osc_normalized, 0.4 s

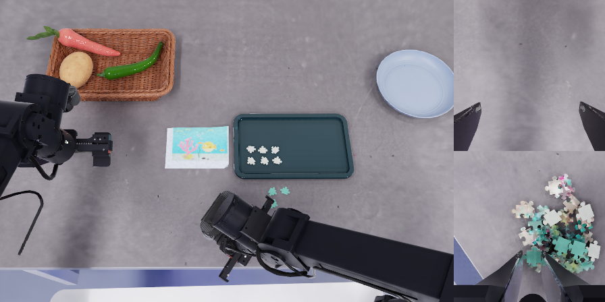R 175 -37 36, 23 26 -94, 82 -57 4, 16. L 312 264 139, 24 0 -97, -1 -100 0, 87. Camera -4 -3 848, 41 -2 -91, -3 -100 1

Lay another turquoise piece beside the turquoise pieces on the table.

[0.187, -0.276, 0.020, -0.192, 0.128, 0.114, 0.65, 0.000, 0.000, 0.000, 0.000, 0.000, 0.000, -1.00]
